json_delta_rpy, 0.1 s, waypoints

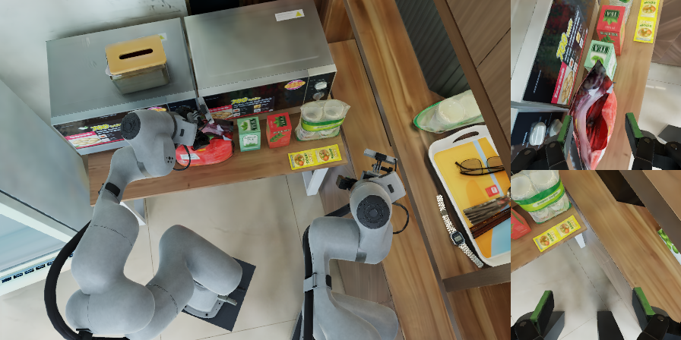R 355 -144 405, 50 0 -87, 3 -100 2, 86. L 390 373 324, 50 -29 -81, -66 -74 -14, 60. Camera -111 11 1589, 32 12 -94, 35 -94 0

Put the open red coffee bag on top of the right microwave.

{"left": {"position": {"x": 18.5, "y": 22.7, "z": -8.1}, "rotation": {"roll": 2.6, "pitch": -1.0, "yaw": -6.6}}}
